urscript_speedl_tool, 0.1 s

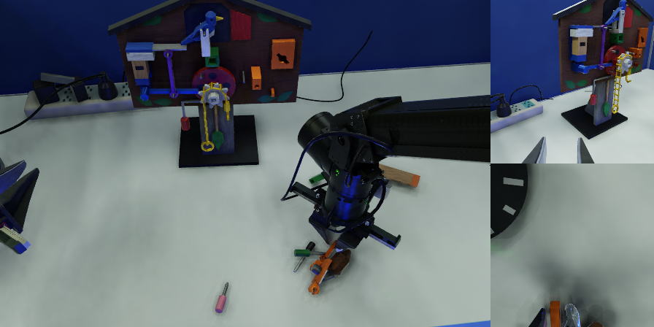R 142 604 387, 0 100 0, 79 0 -61, 11. L -285 431 381, 53 -9 84, 85 1 -53, 20. Camera 618, 0 73 68, 100 0 0

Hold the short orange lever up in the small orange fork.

speedl(in_tool([-0.002, 0.004, 0.001, 0.00, 0.00, 0.00]), a=5) # right
rq_move(225) # right
speedl(in_tool([0.000, 0.000, 0.000, 0.00, 0.00, 0.00]), a=5) # left
rq_move(200) # left
